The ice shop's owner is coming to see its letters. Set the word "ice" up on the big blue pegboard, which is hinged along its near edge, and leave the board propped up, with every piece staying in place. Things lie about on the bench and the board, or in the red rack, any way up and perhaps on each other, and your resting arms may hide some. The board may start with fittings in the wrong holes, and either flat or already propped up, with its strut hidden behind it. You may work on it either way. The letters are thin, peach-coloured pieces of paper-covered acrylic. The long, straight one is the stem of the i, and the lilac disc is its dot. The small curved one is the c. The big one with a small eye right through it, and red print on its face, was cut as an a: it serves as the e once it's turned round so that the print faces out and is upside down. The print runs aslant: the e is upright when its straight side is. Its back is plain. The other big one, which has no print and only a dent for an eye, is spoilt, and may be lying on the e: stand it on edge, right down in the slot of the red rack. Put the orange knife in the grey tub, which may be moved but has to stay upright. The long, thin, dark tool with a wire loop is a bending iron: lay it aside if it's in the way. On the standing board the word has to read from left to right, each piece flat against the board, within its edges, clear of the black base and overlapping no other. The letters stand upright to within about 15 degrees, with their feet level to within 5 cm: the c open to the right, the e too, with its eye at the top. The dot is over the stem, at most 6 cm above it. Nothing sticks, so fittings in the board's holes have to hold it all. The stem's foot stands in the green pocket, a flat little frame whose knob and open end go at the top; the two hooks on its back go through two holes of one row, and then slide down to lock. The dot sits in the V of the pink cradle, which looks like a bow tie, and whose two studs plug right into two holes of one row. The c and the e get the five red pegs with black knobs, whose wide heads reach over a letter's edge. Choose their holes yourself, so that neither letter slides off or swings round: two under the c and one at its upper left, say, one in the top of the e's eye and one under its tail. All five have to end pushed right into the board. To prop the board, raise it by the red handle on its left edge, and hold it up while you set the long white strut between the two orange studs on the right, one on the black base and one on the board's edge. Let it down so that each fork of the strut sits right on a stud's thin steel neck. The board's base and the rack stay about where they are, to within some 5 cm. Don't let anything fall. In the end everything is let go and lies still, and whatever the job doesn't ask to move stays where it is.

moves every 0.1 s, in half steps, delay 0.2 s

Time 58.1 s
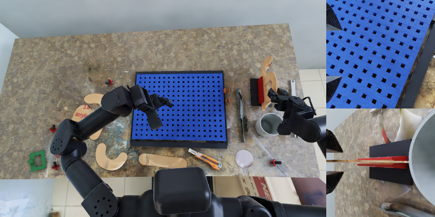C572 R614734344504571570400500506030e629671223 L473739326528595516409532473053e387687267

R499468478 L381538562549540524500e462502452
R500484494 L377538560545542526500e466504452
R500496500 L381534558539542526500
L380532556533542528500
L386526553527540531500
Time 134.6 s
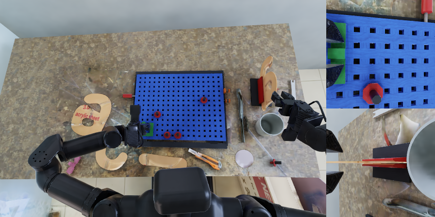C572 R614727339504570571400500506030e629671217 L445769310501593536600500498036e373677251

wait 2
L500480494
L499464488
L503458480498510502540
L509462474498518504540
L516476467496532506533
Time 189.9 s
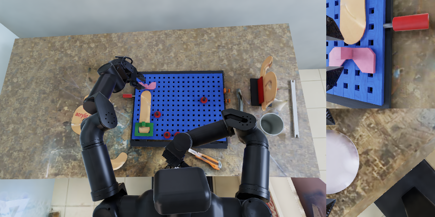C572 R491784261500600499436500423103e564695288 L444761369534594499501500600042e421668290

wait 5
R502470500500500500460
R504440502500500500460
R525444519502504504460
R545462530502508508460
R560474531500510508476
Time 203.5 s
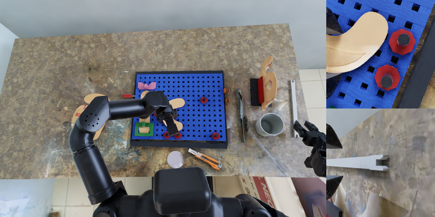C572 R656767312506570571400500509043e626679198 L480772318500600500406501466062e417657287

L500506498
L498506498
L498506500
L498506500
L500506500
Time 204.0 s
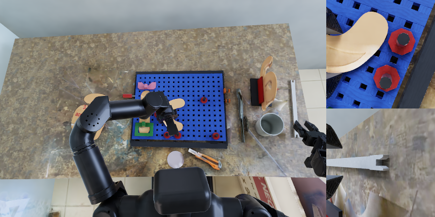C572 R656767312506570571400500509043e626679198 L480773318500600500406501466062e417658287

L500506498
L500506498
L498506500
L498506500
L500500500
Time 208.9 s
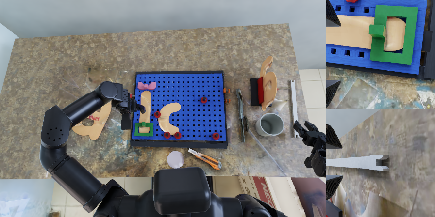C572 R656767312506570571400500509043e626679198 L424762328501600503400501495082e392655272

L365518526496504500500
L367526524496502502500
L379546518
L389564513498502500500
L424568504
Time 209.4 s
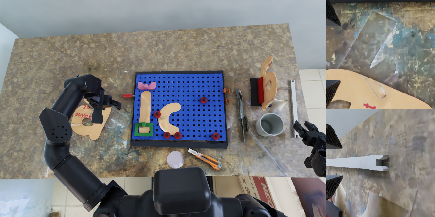C572 R656767312506570571400500509043e626679198 L393767334500600502400500500082e393661274

L456564500
L484540501
L494516498
hold
hold
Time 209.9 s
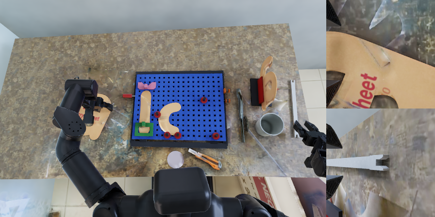C572 R656767312506570571400500509043e626679198 L381778335500600500400500500082e396670278

hold
L502502502
L502504504
L502504504
L502506504
L500506504
L500506502
L500506502
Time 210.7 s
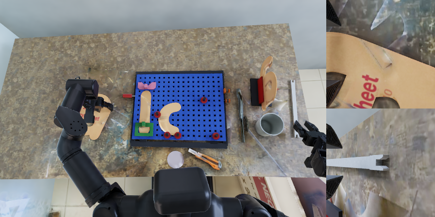C572 R656767312506570571400500509043e626679198 L382779336500600500400500500082e397671279

L500506502
L500506502
L500506502
L500506502
L502506504
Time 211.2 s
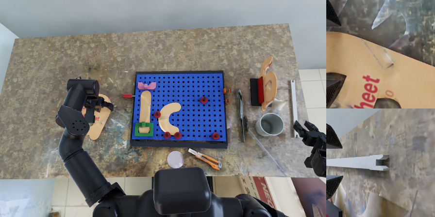C572 R656767312506570571400500509043e626679198 L382780336500600500400500500082e398672280

L502506502
L500504502
L500504500
L500506500
L500506500
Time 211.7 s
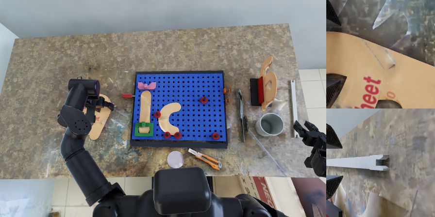C572 R656767312506570571400500509043e626679198 L382781337500600500400500500082e399673280

L502506500
L500500500
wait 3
L500496500
L500490500
L500490500500500500485
L500494500500500500485
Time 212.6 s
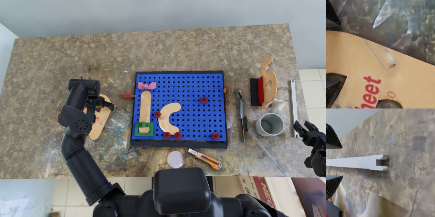C572 R656767312506570571400500509043e626679198 L382781337500600500400500500083e400673280

L500498498500500500488
L500500498500500500495
hold
hold
hold
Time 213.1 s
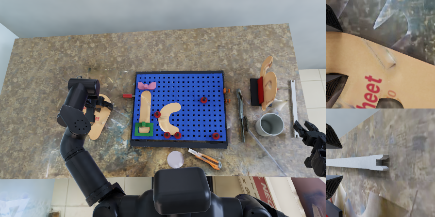C572 R656767312506570571400500509043e626679198 L382780337500600500400500501069e399672280

L500500500500498500484
L500500500500500500484
L500500500500500500486
L500500500500500500486
L500500500500500500486
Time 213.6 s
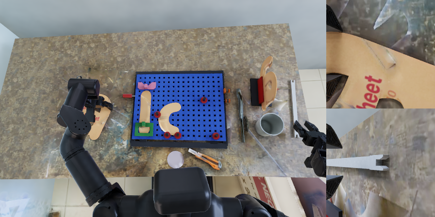C572 R656767312506570571400500509043e626679198 L382780337500600500400500500068e399672280

hold
hold
hold
hold
L500500500500500500514
L500500500500500500506
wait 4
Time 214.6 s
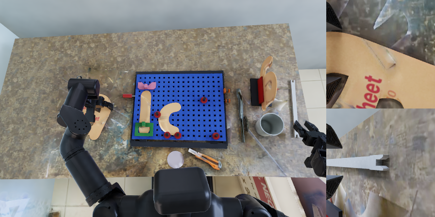C572 R656767312506570571400500509043e626679198 L382780337500600500400500500074e399672280

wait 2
L500500494500504500500
L502500490500510500500
L502498490500512500500
L502498492500510500500
L500500496
hold
L500500500500500500476
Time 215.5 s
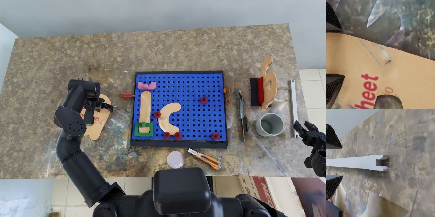C572 R656767312506570571400500509043e626679198 L382780335500600500400500508074e397670278

L500500500500500500476
L500500500500500500481
L500502498500500500486
L500502498500500500486
L498502498500500500486
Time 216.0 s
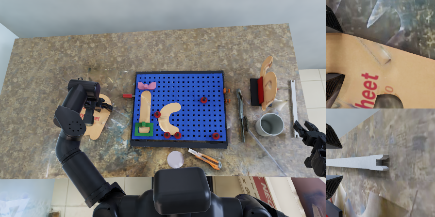C572 R656767312506570571400500509043e626679198 L382780335500600500400500508065e396669278

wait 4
L500486498
L500472500
L500460502
L502456504
L500472502
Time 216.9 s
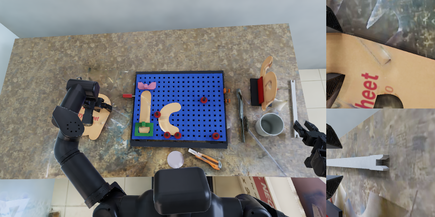C572 R656767312506570571400500509043e626679198 L382776335500600500400500508065e396667277

L500488502
hold
hold
hold
hold
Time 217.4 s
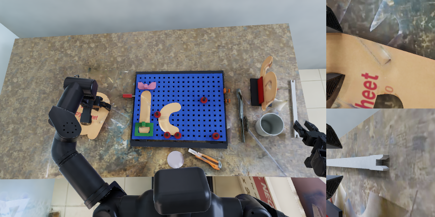C572 R656767312506570571400500509043e626679198 L383772335501600500400501506065e394663276

L534466508504484490490
L569432515507470478490
L585410528509466472490
L583408528509464472490
L587406528506464468490
L589406524504464462490
L593414522502462456490
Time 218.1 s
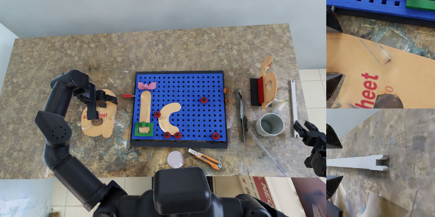C572 R656767312506570571400500509043e626679198 L407751340527596509407528475065e389659270

L595422520500458450490
L593436516493458446490
L593444510491460444490
L590456508485458447490
L590462504481458445490
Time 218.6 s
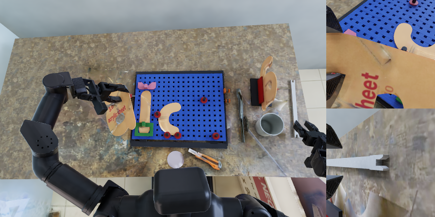C572 R656767312506570571400500509043e626679198 L432733345562575522445562444065e381658261

L588470500479460447490
L588476498475460447490
L582482496476462453490
L576490496476464457490
L568496495478468463490
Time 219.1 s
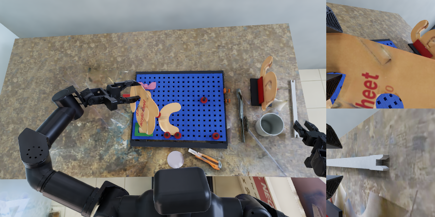C572 R656767312506570571400500509043e626679198 L452726347578551536495563422065e376661254

L560500493479472469490
L556506491477472473490e494518492
L558506493477470475490e496516496
L564508491475466473490
L568512489471464475490
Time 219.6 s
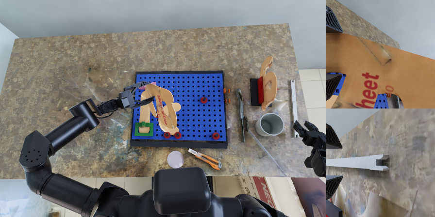C572 R656767312506570571400500509043e626679198 L466726347578537551535542416065e375663253

L571522485467462480490
L575524482465462482490
L579532474459458488490
L579540472456454494490
L582540464454458500490
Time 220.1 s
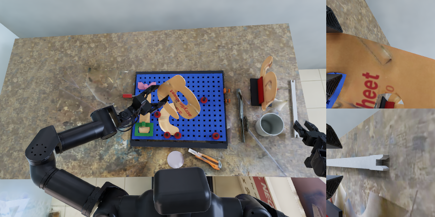C572 R656767312506570571400500509043e626679198 L480732346559543568572508431065e381663261

L578544460450458504490
L574544456450460506490
L574542456450462508490e600506573
L566542459448462508490
L566542457446462509490
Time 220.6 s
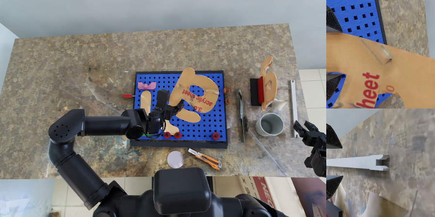C572 R656767312506570571400500509043e626679198 L494744337528575560595489470066e400661279

L560542457446462509490
L562538457448464508490
L552536459454468506490
L546532464458472504490e563570517
L536536466462472506490e553582510
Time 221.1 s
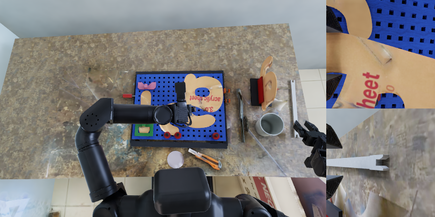C572 R656767312506570571400500509043e626679198 L507755325506597523599492509066e423667289

L538544462460472504490
L529550471476484501490
L516548491492496498490e516560495
L504550496e504564492
L504554492
